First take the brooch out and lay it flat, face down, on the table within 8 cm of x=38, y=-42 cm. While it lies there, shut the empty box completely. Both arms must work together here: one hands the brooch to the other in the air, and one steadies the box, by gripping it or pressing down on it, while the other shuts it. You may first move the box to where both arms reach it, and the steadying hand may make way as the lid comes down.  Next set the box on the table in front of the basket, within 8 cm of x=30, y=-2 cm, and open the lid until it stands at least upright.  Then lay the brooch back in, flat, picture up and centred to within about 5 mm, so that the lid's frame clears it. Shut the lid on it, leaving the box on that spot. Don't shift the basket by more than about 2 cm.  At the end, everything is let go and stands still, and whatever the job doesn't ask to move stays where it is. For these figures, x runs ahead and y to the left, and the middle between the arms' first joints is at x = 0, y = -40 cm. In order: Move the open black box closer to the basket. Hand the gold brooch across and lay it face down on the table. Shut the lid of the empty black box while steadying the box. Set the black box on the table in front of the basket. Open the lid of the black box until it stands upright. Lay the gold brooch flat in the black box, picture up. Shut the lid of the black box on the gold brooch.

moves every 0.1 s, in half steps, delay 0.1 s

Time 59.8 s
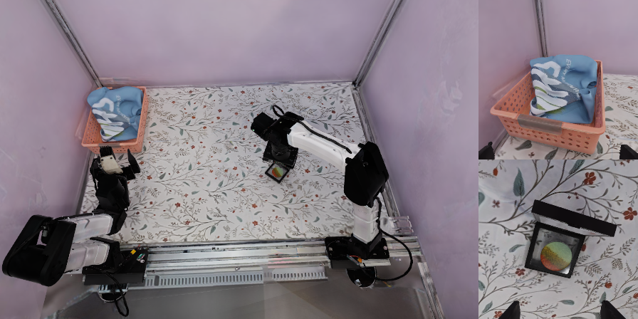C561 R537723370511598513593494465061 L396709373470508595595506530095

R494470502503494510500
R496470504505496510500
R496472506508498508500
R498476506508500506500
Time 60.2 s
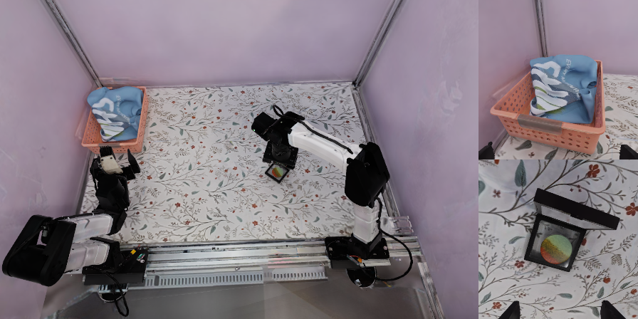C561 R536721369509599512595495468061 L396709373470508595595506530095

R498488506
R500500506
R498506506
R498506506
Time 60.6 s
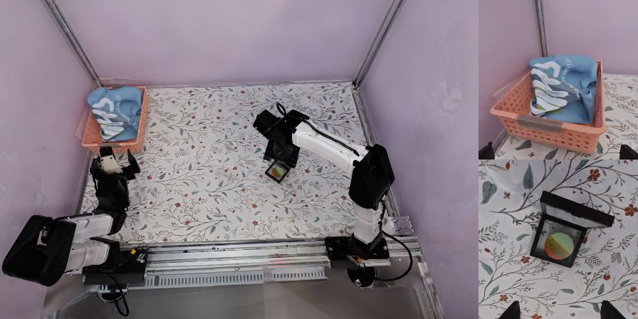C561 R536718369506599514595499468061 L396709373470508595595506530095

R498506504
R500506504
R500506504
R500506502
R502506502
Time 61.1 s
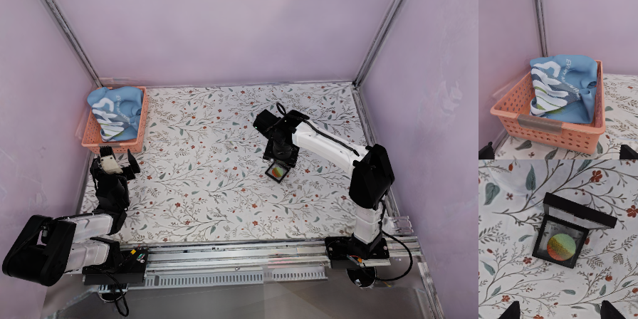C561 R536718370506599515595499468061 L396709373470508595595506530095

R502506500
R502506502
R502506500
R502506500
R502504500
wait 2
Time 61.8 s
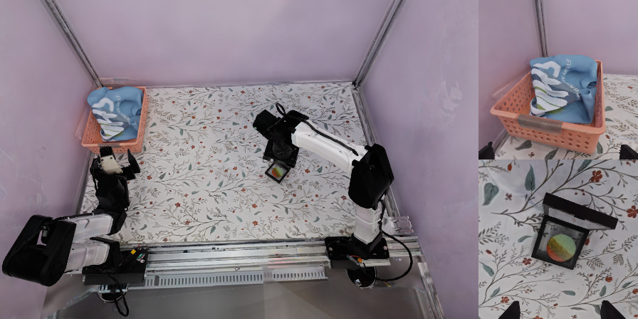C561 R536719370506599515595499468061 L396709373470508595595506530095

hold
R502530502
R504558506
R506584506
R508594506
R505568510
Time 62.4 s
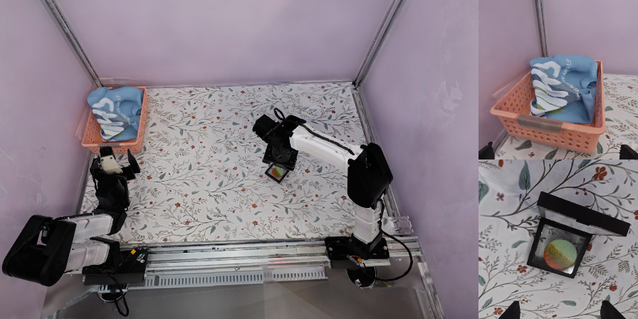C561 R536726370507599514595498468061 L396709373470508595595506530095

R501554512
R499544512502500504500
R502546508
R506548504
